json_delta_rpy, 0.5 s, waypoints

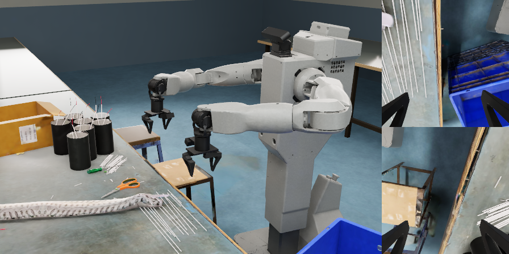R 622 -188 156, 1 0 -100, 94 33 1, 89. L 596 305 156, 0 0 -100, -99 -13 0, 89. Base. Camera 1164 1693 878, -33 -88 -34, -94 35 0

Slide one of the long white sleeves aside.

{"right": {"position": {"x": 0.1, "y": 0.2, "z": 0.2}}, "left": {"position": {"x": 0.0, "y": -0.1, "z": 0.1}, "rotation": {"roll": 0.0, "pitch": 0.1, "yaw": 0.0}}, "base": {"forward": 23.7, "left": -2.5, "turn_left": 0.0}}
